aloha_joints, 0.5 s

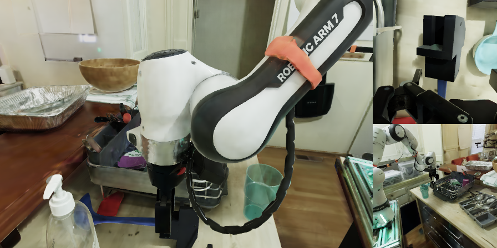R joints 40 34 -8 -105 8 139 2, 545 347 82, -1 1 -100, -41 91 2, 84. Camera 385 621 465, 37 -82 -44, -91 -42 3
[0.696, 0.601, -0.144, -1.832, 0.141, 2.429, 0.038, 1.00]

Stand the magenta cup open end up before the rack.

[0.772, 0.320, -0.309, -2.027, -0.058, 2.496, 0.320, 0.94]
